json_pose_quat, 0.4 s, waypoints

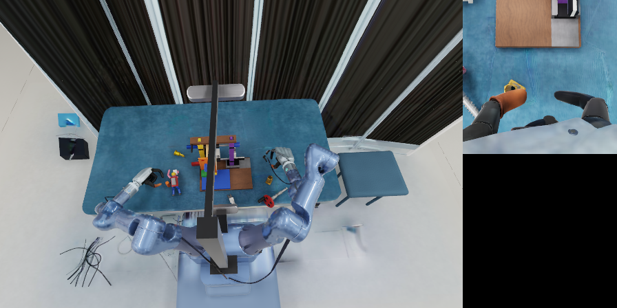R 395 -257 135, 3 47 -88, 100 0 3, 32, tips 2 100 113, -8 128 135, -13 79 74, -29 85 66, -47 88 59. L 351 329 56, -18 -84 -51, 98 -20 0, 32, tips -2 101 114, 14 131 135, 23 76 91, 36 82 75, 55 87 71. Camera -157 -29 1265, 47 -2 -88, -5 -100 -1
{"right": {"position": [0.395, -0.257, 0.135], "rotation": [0.162, -0.685, -0.687, -0.182], "gripper": 0.032, "thumb": [0.002, 0.100, 0.113], "index": [-0.008, 0.128, 0.135], "middle": [-0.013, 0.079, 0.074], "ring": [-0.029, 0.085, 0.066], "little": [-0.047, 0.088, 0.059]}, "left": {"position": [0.351, 0.329, 0.056], "rotation": [0.314, 0.674, 0.547, -0.385], "gripper": 0.032, "thumb": [-0.002, 0.101, 0.114], "index": [0.014, 0.131, 0.135], "middle": [0.023, 0.076, 0.091], "ring": [0.036, 0.082, 0.075], "little": [0.055, 0.087, 0.071]}}

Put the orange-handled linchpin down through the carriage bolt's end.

{"right": {"rotation": [0.162, -0.684, -0.687, -0.182], "gripper": 0.039, "thumb": [0.003, 0.101, 0.112]}, "left": {"position": [0.343, 0.301, 0.039], "rotation": [0.314, 0.675, 0.545, -0.386], "gripper": 0.039, "ring": [0.036, 0.082, 0.076]}}
